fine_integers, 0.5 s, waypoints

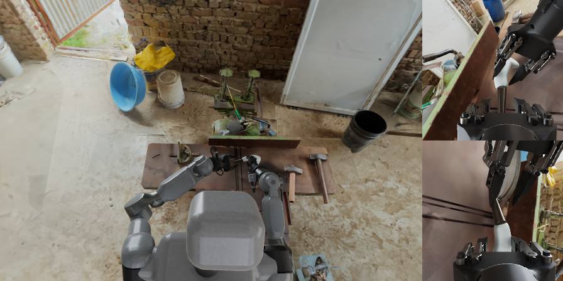R 597 -223 103, 73 21 -65, 63 15 76, 42. L 576 -158 120, 45 -68 -58, -88 -25 -39, 43. Camera -89 -3 1350, 55 0 -84, 2 -100 1
59675,-22337,10311,15202,19506,9193,4171,57568,-15809,11986,19239,-17704,13071,4288

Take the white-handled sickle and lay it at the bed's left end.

59682,-22337,10322,15201,19504,9195,0,59184,-17889,9750,19268,-17660,12951,0
